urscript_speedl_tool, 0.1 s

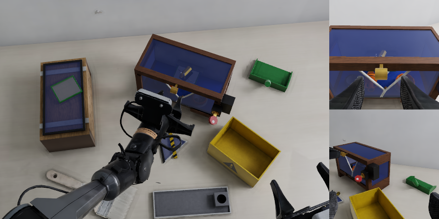R 271 732 211, -34 10 94, 94 -1 34, 100. L 12 779 417, 35 34 87, 93 0 -38, 41. Camera 950, 0 89 45, 100 0 0

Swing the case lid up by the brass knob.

speedl(in_tool([0.000, 0.000, 0.000, 0.00, 0.00, 0.00]), a=5) # right
rq_move(0) # right
speedl(in_tool([0.006, 0.000, 0.012, 0.00, 0.00, 0.00]), a=5) # left
rq_move(150) # left
